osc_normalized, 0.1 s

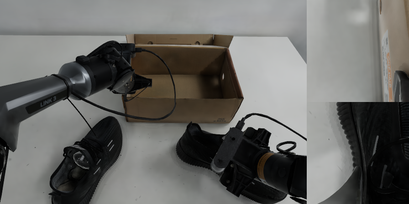R 236 -150 90, 55 15 -82, 74 -54 40, 82. L 438 101 106, 56 -2 -83, -4 -100 0, 11. Camera 19 38 564, 62 -2 -78, -1 -100 1

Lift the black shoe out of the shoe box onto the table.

[0.001, -0.002, -0.021, 0.002, -0.007, -0.001, 0.19, 0.000, 0.000, 0.000, 0.000, 0.000, 0.000, 1.00]
